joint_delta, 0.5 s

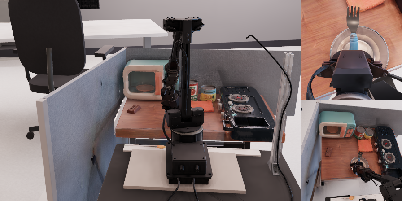R joints 14 3 57 -81 16 112, 254 18 37, 48 -18 -86, -37 -93 -1, 34. Camera -999 53 566, 93 4 -36, 5 -100 0

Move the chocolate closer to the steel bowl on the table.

R515416464880569124518
